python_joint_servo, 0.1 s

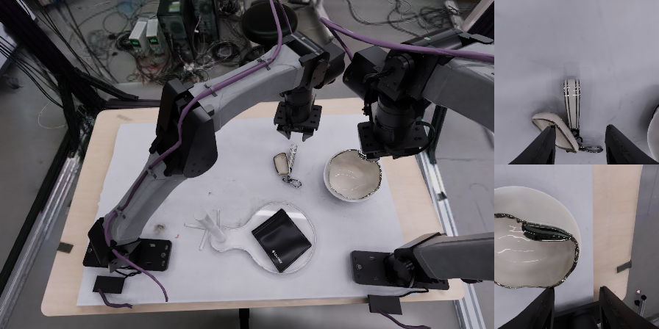R joints 27 86 72 -85 17 28, 215 -255 165, -1 -33 -94, 2 -94 33, 32. L joints -50 146 141 -82 8 -37, 308 -87 82, -6 -13 -99, -22 -97 14, 34. Camera -35 7 616, 43 5 -90, 6 -100 -3
right.servo_j([0.479, 1.504, 1.255, -1.487, 0.296, 0.482])
right.gripper.move(0.032)
left.servo_j([-0.866, 2.544, 2.462, -1.429, 0.133, -0.644])
left.gripper.move(0.034)

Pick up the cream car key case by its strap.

left.servo_j([-0.874, 2.581, 2.509, -1.443, 0.095, -0.659])
